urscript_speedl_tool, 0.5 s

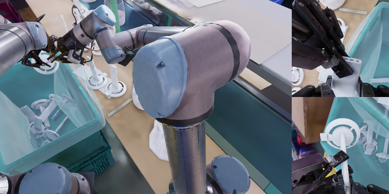R -375 485 561, -81 57 -11, 58 78 -22, 11. L -403 514 583, 32 90 30, -36 41 -84, 45. Camera 749, 3 79 61, 100 -4 0

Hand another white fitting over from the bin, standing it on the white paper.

speedl(in_tool([0.000, -0.001, 0.000, 0.00, 0.00, 0.00]), a=5) # right
rq_move(255) # right
speedl(in_tool([0.000, -0.001, -0.004, 0.00, -0.01, 0.00]), a=5) # left
rq_move(45) # left
